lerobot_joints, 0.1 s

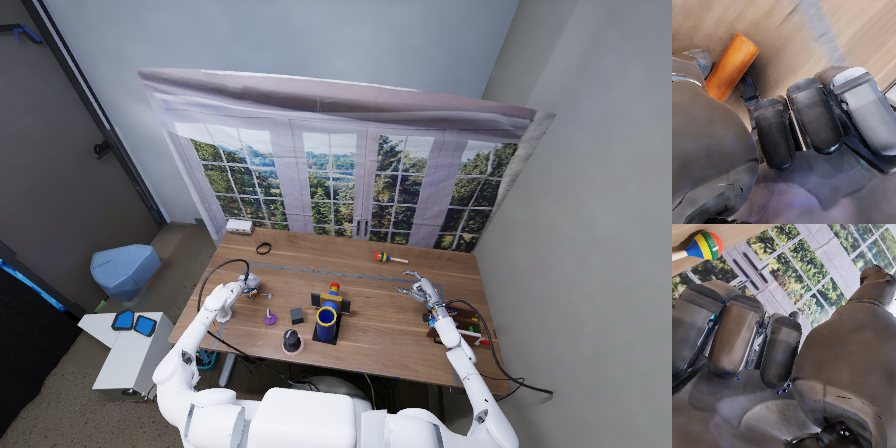R joints -61 -61 -14 -88 27 27 0, 578 -313 243, 35 87 -34, -93 37 -1, 70, tips -55 -128 228, -51 -213 228, -17 -148 123, 4 -150 118, 19 -160 112. L joints 34 53 30 -76 55 -17 -19, 612 369 10, 4 26 -96, 100 -4 3, 29, tips -69 140 224, -68 179 224, -34 144 124, -13 145 122, 3 152 113. Camera -98 -29 1280, 69 1 -72, 5 -100 4
{"right_j1.pos": -61.3, "right_j2.pos": -61.4, "right_j3.pos": -13.9, "right_j4.pos": -88.5, "right_j5.pos": 27.0, "right_j6.pos": 27.3, "right_j7.pos": 0.4, "right_grip.pos": 74, "right_thumb_x.pos": -55.2, "right_thumb_y.pos": -128.4, "right_thumb_z.pos": 227.6, "right_index_x.pos": -51.1, "right_index_y.pos": -212.9, "right_index_z.pos": 227.9, "right_middle_x.pos": -16.6, "right_middle_y.pos": -148.5, "right_middle_z.pos": 122.7, "right_ring_x.pos": 3.7, "right_ring_y.pos": -149.9, "right_ring_z.pos": 117.7, "right_little_x.pos": 19.0, "right_little_y.pos": -160.1, "right_little_z.pos": 112.0, "left_j1.pos": 33.9, "left_j2.pos": 53.3, "left_j3.pos": 30.2, "left_j4.pos": -75.7, "left_j5.pos": 55.2, "left_j6.pos": -16.9, "left_j7.pos": -18.5, "left_grip.pos": 31, "left_thumb_x.pos": -68.8, "left_thumb_y.pos": 140.2, "left_thumb_z.pos": 223.7, "left_index_x.pos": -68.1, "left_index_y.pos": 178.6, "left_index_z.pos": 223.8, "left_middle_x.pos": -34.3, "left_middle_y.pos": 143.8, "left_middle_z.pos": 124.3, "left_ring_x.pos": -12.8, "left_ring_y.pos": 145.4, "left_ring_z.pos": 122.2, "left_little_x.pos": 3.4, "left_little_y.pos": 152.3, "left_little_z.pos": 113.3}

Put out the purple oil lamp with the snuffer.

{"right_j1.pos": -61.3, "right_j2.pos": -61.4, "right_j3.pos": -13.9, "right_j4.pos": -88.5, "right_j5.pos": 27.0, "right_j6.pos": 27.3, "right_j7.pos": 0.4, "right_grip.pos": 76, "right_thumb_x.pos": -55.5, "right_thumb_y.pos": -129.0, "right_thumb_z.pos": 227.6, "right_index_x.pos": -51.1, "right_index_y.pos": -212.8, "right_index_z.pos": 227.9, "right_middle_x.pos": -16.6, "right_middle_y.pos": -148.5, "right_middle_z.pos": 122.7, "right_ring_x.pos": 3.7, "right_ring_y.pos": -149.9, "right_ring_z.pos": 117.7, "right_little_x.pos": 18.9, "right_little_y.pos": -160.2, "right_little_z.pos": 111.9, "left_j1.pos": 34.4, "left_j2.pos": 54.1, "left_j3.pos": 29.3, "left_j4.pos": -77.9, "left_j5.pos": 54.3, "left_j6.pos": -16.5, "left_j7.pos": -20.4, "left_grip.pos": 38, "left_thumb_x.pos": -69.3, "left_thumb_y.pos": 139.1, "left_thumb_z.pos": 223.9, "left_index_x.pos": -68.6, "left_index_y.pos": 179.8, "left_index_z.pos": 224.1, "left_middle_x.pos": -34.3, "left_middle_y.pos": 143.8, "left_middle_z.pos": 124.3, "left_ring_x.pos": -12.8, "left_ring_y.pos": 145.4, "left_ring_z.pos": 122.2, "left_little_x.pos": 3.4, "left_little_y.pos": 152.3, "left_little_z.pos": 113.3}
